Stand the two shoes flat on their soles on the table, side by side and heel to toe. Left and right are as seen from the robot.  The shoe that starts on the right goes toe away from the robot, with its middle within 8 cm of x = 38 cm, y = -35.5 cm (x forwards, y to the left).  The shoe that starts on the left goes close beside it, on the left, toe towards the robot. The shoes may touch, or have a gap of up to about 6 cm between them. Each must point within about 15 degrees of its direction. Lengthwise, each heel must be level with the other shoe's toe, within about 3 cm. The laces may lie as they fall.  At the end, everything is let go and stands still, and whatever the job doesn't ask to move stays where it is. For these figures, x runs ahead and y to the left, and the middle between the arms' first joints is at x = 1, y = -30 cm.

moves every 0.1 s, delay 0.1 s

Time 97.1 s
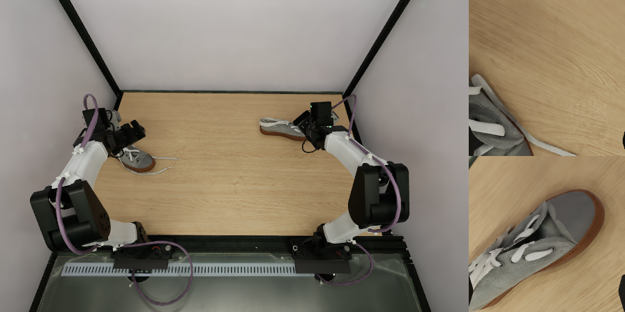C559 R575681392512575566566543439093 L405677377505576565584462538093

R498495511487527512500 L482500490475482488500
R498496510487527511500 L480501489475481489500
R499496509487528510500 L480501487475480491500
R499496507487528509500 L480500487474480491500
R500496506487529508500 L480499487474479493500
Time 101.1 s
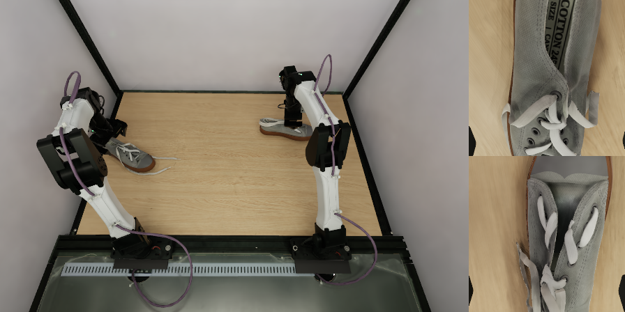C559 R561689410525594522491525404093 L384693374495600506538496592093

R478530509501501501500 L492518512508503510500
R484530508500501501500 L493515512508502509500
R487531507 L496520508507502508500
R489524506 L498515505505502506500
R492519504500501501500 L497512505505502506500
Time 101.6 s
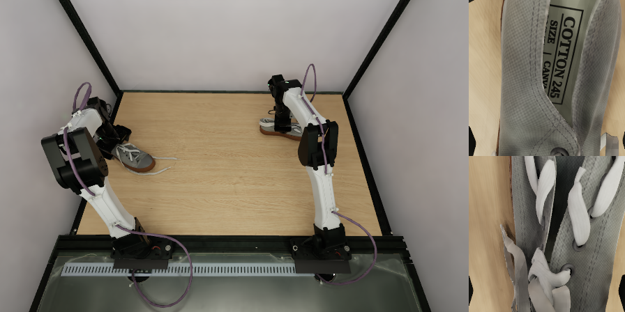C559 R555700412525595521490524403093 L382702376489599510540495592093

R494516503499501501500 L497509506505502505500
R497516502 L499511504504502505500
R497515502 L501511502503502504500
R496509503500500501500 L501510501502502504500
R496507503 L501509501502502503500
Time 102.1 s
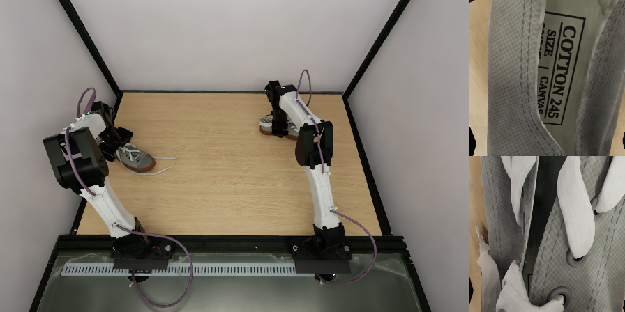C559 R554707412525595519490522403093 L382706377485598514540493591093

R497510501499500501500 L500509500502501503500
R497510502 L501511500501501503500
R497509502 L501511499
R497505503 L501509499
R497502502 L502508498
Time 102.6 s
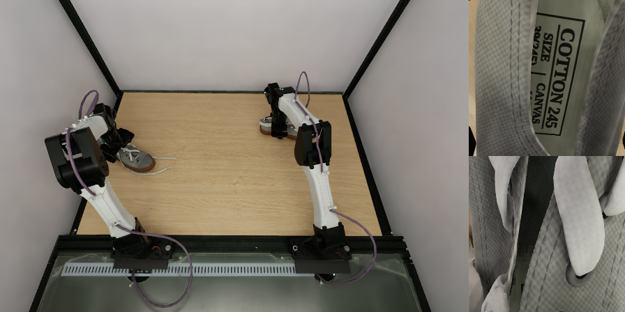C559 R554710412526595517490520403093 L381708378483597516540492591093

R497502501 L502507497
R497502500 L502507496
R497502499 L502507496
R497502499 L502507496
R497502499 L503506497
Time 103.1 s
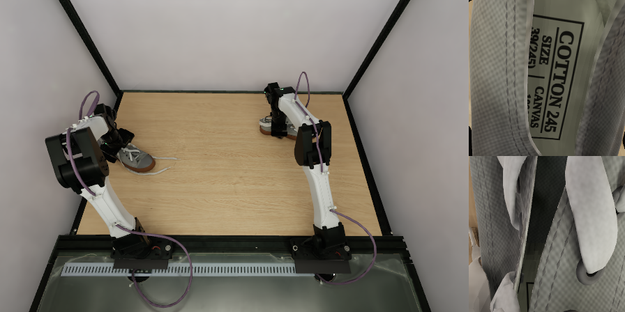C559 R554710413525595518490521403093 L381709378482597516541492591093

R498502499 L502503499
R498502499
R498502499
R498502499
R498502499
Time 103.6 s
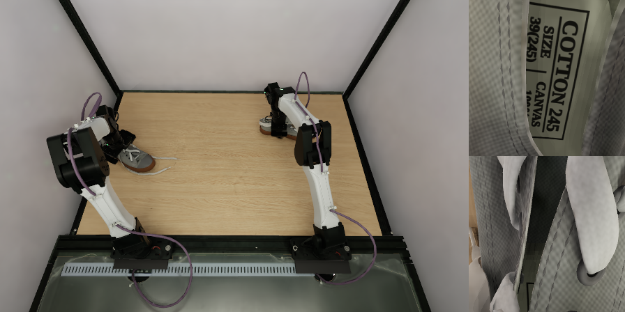C559 R554710413525595518490521403093 L382710377482597516541493591093

R498502499
R498502499499500501460 L500500499500500500460
R498502499499500501460 L500500499500500500460
R498500500499500501472 L500499500500500500472
R499500501500500501479 L501499500501500499475
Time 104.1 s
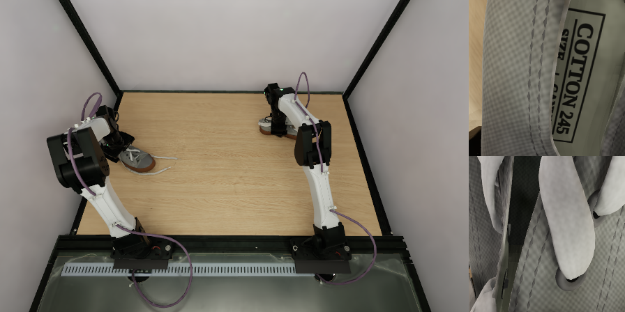C559 R554711412525595517489520403072 L382710377481597515541494591076

R499500501500500500479 L500499500501500499475
R499500501500500500479 L501499500500501499475
R499492501 L501491501
R499484501501499501490 L502483501
R490469493 L514469500
R481455485 L525454502
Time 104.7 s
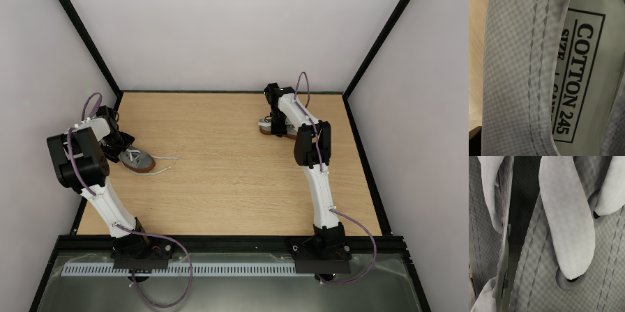C559 R554711412525595517489520403072 L382710376482597514542495591076

R481456486 L523454505
R483456487 L514455508506499501490
R492457494504500500490 L501463508507497502490
R501457499505501500490 L495471506506496502490
R505458502506502500490 L494474506506496501490
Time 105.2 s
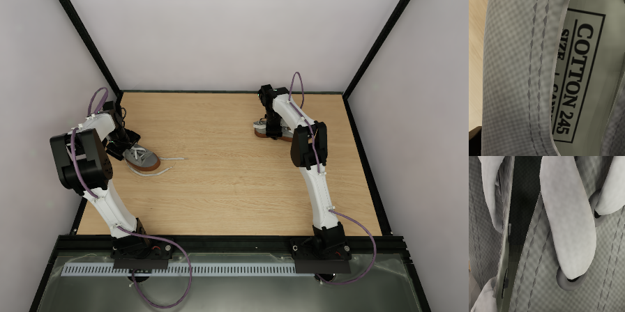C559 R548710408523596513490515402072 L390705376484598511545497589076

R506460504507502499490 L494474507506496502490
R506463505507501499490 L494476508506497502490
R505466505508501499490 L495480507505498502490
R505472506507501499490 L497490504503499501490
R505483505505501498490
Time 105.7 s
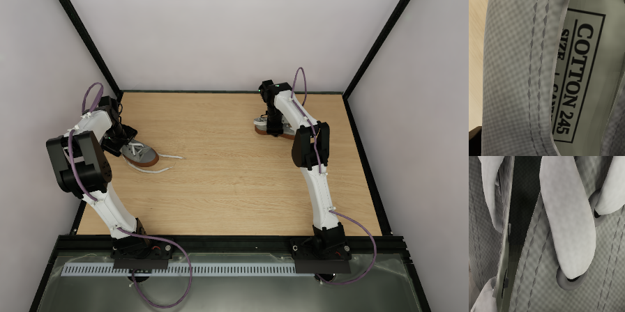C559 R547700408522596517489520403072 L388697378482597517542492590076

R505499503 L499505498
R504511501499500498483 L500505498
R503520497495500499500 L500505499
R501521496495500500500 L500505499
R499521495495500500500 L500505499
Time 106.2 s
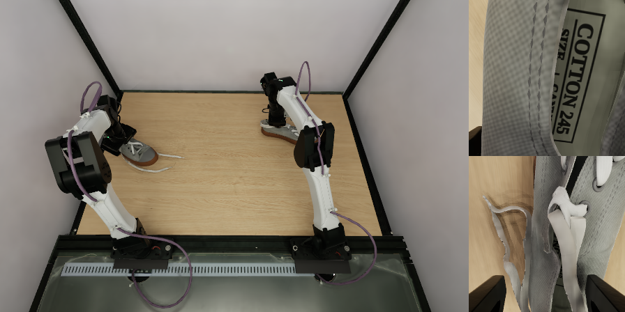C559 R548694410524594523489526404051 L388697378482597517542492590076

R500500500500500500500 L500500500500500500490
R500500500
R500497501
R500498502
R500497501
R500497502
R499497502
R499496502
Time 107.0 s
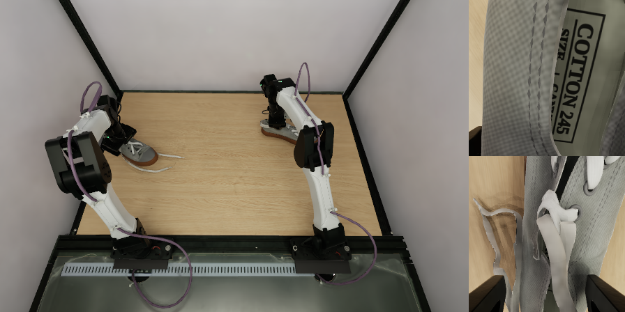C559 R549696409525595521490524403051 L388697378482597517542492590075

R499496502
R500496502501500500540
R500496501501500500540
R500496501501500500528
R500496501
R500497501
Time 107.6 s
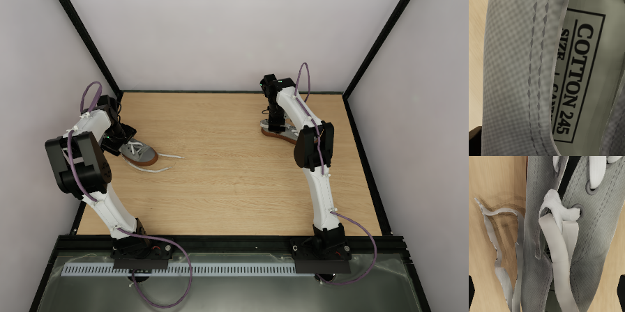C559 R549696409525595521489524404091 L388697378482597517542492590075

R500497501
R499497501
R500497501
R506509501499503501500
R511518501497506501500
R514525500496508501500
R514530499495508501500
R510535498493506501500
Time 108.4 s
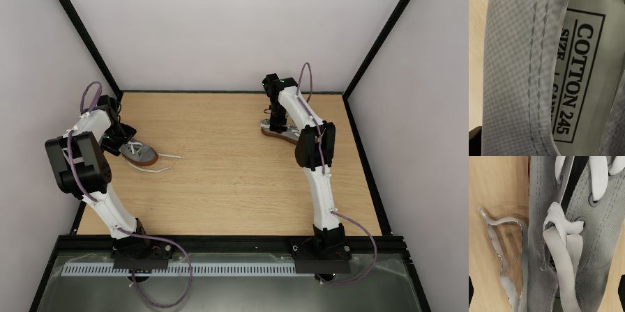C559 R552696410525594521484525405092 L388697378482597517542492590075

R504540496492503500500
R500542495491502500500
R499538495492501500500
R499533496493501501500
R499529497494501501500
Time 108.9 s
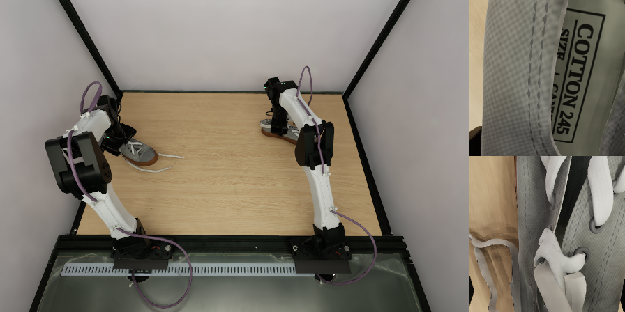C559 R554702410527595516482522404092 L388697378482597517542492590075

R499529497494501501500
R499530497494501501500
R499527497495501501500
R499523498496501502500
R499520498496501502500
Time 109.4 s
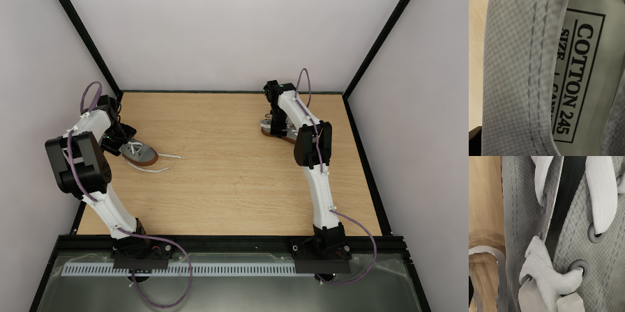C559 R554705410527595515482520404092 L388697378482597517542492590075

R499520497496501501500
R499520496495501501500
R499520496495501501500
R499519496496501501500
R498512498498500502500
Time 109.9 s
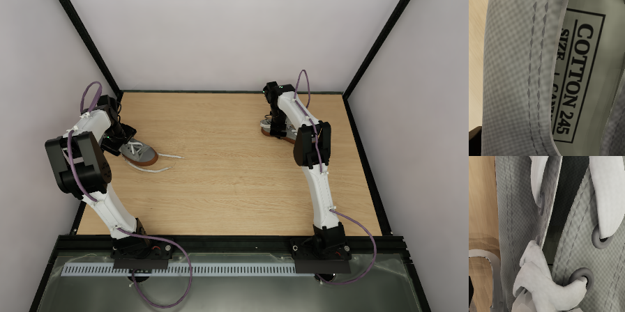C559 R554710409527595512481517403092 L388697378482597517542492590075

R498502501
hold
hold
R501499498
R501499498
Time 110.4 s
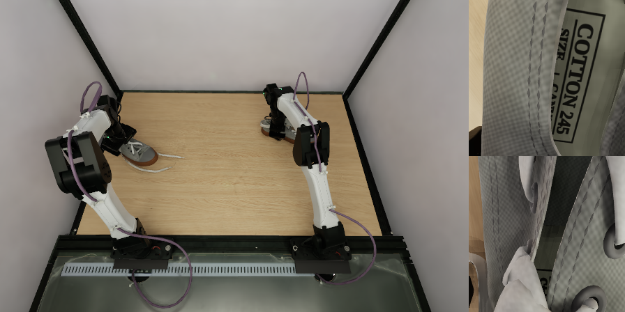C559 R553711410526596512480518404092 L388697378482597517542492590075

R501498498
R501499498
R501499498
R501499498
R501499498
R501499498
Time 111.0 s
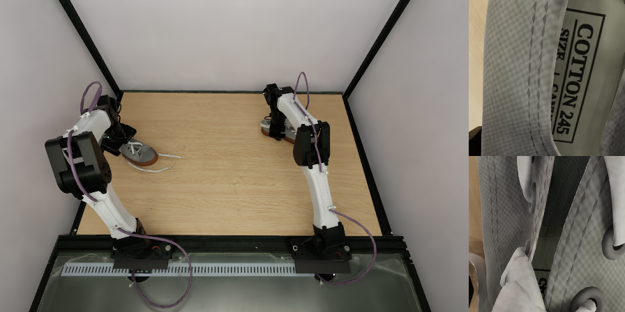C559 R553711410525596513480518404092 L388697378482597517542492590075

R501499498
R501499498499500499460
R501499498499500499460
R501498500499500499473
R500497502500500499480
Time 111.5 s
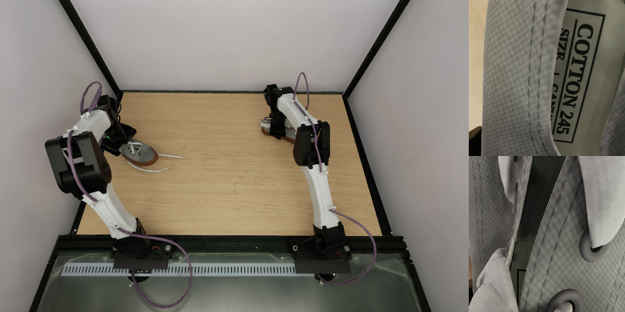C559 R553711409525596511480517403071 L388697378482597517542492590075

R500497502500500499480
R500497503501500499480
R500497504
R500498504
R500498504
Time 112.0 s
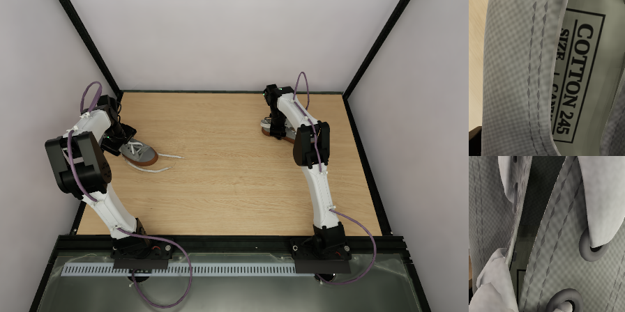C559 R553711408526596510480515403071 L388697378482597517542492590075

R500498504
R500498504
R500499503
R500500502
hold
R501501501
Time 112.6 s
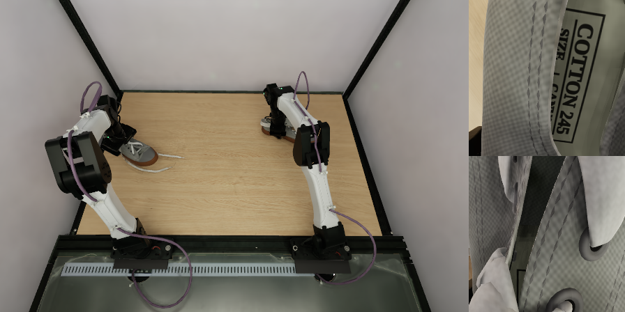C559 R553710409525596511480516403071 L388697378482597517542492590075

R501501502
R501501501
hold
hold
hold
hold
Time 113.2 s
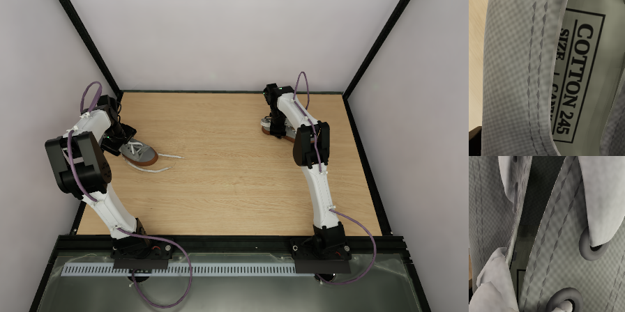C559 R554710409526596512480517403071 L388697378482597517542492590075

hold
R500492499500499500490
R500484499501498501490
R491470491501495500490
R481456483501492500490
R483457484501492500490
R484459485501493500490
R489467489501495500490
R496477491500497500490
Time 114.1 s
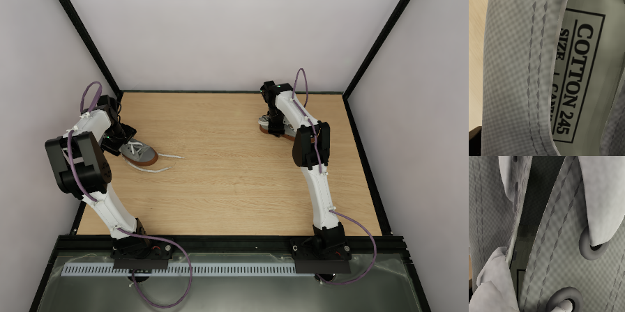C559 R550705408526596514485518403071 L388697378482597517542492590075

R498481492
R498481494
R498482495
R497483496
R497490497
